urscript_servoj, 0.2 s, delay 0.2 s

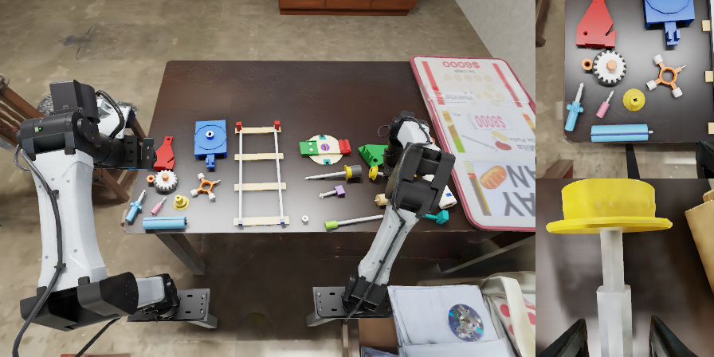R joints -21 130 101 -59 15 81, 395 -450 27, -6 -25 -97, -98 22 0, 39. L joints 13 78 97 -83 6 11, 280 298 306, 46 0 -89, 1 -100 1, 98. Camera -98 -2 843, 51 -2 -86, -2 -100 2
servoj([-0.3658, 2.2605, 1.7655, -1.0384, 0.2641, 1.4176]) # right
rq_move(154) # right
servoj([0.2313, 1.3544, 1.6973, -1.4441, 0.1032, 0.1929]) # left
rq_move(0) # left

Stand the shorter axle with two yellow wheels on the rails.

servoj([-0.3652, 2.2514, 1.7537, -1.0292, 0.2615, 1.4173]) # right
rq_move(255) # right
